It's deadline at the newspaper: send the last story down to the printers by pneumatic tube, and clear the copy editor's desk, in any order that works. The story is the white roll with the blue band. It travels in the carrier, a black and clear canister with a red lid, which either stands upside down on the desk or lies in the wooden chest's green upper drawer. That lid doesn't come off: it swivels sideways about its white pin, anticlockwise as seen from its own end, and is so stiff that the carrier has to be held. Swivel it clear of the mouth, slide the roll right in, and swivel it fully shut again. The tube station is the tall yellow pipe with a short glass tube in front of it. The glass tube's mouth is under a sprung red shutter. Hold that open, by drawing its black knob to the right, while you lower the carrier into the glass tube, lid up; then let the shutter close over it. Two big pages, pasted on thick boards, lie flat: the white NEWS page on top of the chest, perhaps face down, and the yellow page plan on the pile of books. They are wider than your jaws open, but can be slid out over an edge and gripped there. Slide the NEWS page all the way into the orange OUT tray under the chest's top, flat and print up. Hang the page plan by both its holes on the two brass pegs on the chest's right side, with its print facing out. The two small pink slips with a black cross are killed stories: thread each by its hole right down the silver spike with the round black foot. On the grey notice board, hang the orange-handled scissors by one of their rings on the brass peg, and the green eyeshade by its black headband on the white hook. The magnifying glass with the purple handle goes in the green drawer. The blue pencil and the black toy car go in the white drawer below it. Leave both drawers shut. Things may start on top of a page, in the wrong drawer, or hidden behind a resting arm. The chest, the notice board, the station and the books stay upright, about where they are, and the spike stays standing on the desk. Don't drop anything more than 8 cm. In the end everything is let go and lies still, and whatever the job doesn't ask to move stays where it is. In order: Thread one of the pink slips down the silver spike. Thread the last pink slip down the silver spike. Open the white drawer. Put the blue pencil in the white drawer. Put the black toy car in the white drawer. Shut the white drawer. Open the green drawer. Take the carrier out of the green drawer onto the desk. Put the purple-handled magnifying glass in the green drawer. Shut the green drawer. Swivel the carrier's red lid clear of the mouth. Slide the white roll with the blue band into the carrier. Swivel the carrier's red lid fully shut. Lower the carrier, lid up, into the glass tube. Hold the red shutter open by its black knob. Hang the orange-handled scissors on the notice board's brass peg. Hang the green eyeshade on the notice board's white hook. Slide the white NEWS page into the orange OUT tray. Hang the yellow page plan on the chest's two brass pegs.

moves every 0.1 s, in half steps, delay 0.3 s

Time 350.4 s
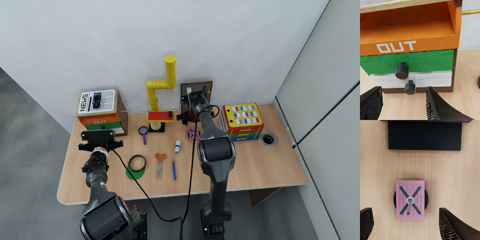C556 R512701381498598518600500509069 L409694360479558579598515515047

L488526510495502489500
L491522508495502492500
L490516507496502493500
L493506507
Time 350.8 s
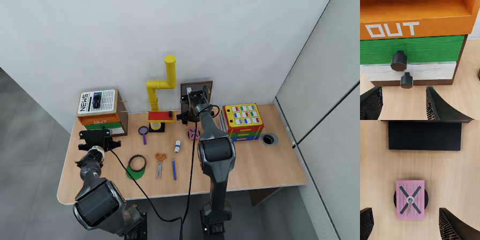C556 R512701381498598518600500509069 L408701362486563576599508512047

L494506506500502496500
L493506504500502496500
L493510504498500494500
L492510505497500495500
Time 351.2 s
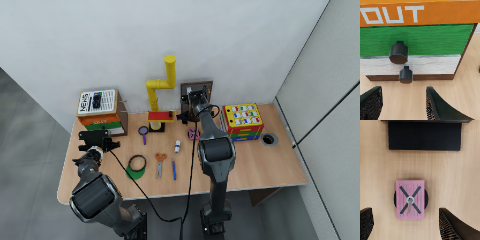C556 R512701381498598518600500509069 L407704362489566574599505511047

L494506506
L496502505
L496496505
L496494505
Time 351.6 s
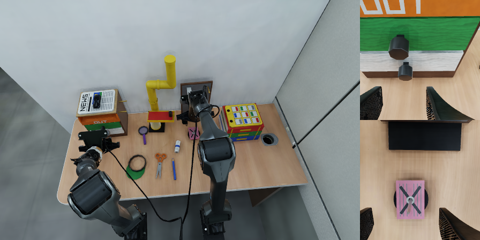C556 R512701381498598518600500509069 L406707362491568573599502510047

L496494505
L496494505
L497496502
L497496502
hold
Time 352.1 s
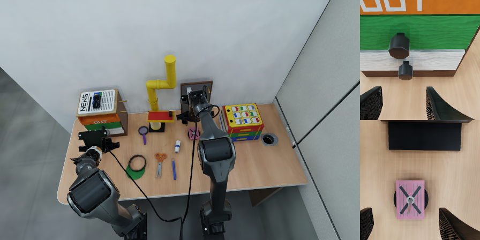C556 R512701381498598518600500509069 L406707363491568573599502510047

hold
hold
hold
L498508508
